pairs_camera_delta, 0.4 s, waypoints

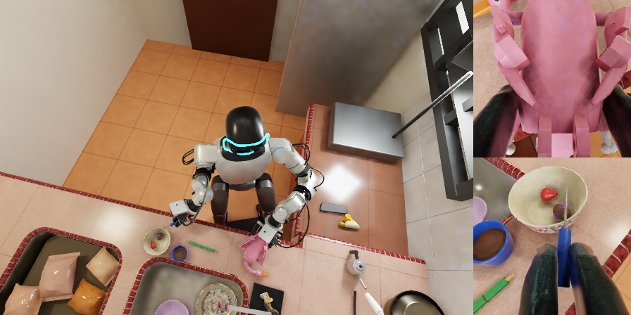R -237 255 922, -69 66 30, -49 -73 48, 7. L 102 326 933, -39 78 49, -79 -55 25, 62. Camera 1127, 0 -43 -90

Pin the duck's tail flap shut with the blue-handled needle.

R: position x=+20 y=+7 z=-22 rotation rx=+1.6 ry=-9.7 rz=-17.1 grip=-7 | L: position x=-8 y=+15 z=+1 rotation rx=-2.0 ry=-0.3 rz=+2.6 grip=-35
